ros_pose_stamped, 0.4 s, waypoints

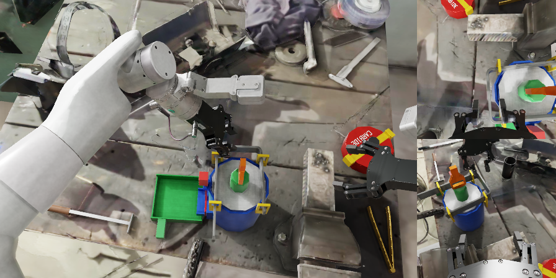R 466 -114 272, 25 78 -57, 95 -31 0, 71. L 525 101 207, 6 -56 -82, -100 -9 -1, 31. Camera 169 87 879, 46 7 -89, 16 -99 0
right_pose: {position: {x: 0.4660, y: -0.1144, z: 0.2724}, orientation: {x: -0.717, y: -0.522, z: -0.374, w: 0.273}}
right_gripper: {position: 0.0706}
left_pose: {position: {x: 0.5249, y: 0.1013, z: 0.2075}, orientation: {x: 0.704, y: -0.645, z: 0.221, w: 0.198}}
left_gripper: {position: 0.0312}

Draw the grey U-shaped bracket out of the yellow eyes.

right_pose: {position: {x: 0.4661, y: -0.1145, z: 0.2724}, orientation: {x: -0.716, y: -0.522, z: -0.374, w: 0.272}}
left_pose: {position: {x: 0.5255, y: 0.0854, z: 0.1767}, orientation: {x: 0.707, y: -0.640, z: 0.223, w: 0.203}}
left_gripper: {position: 0.0299}
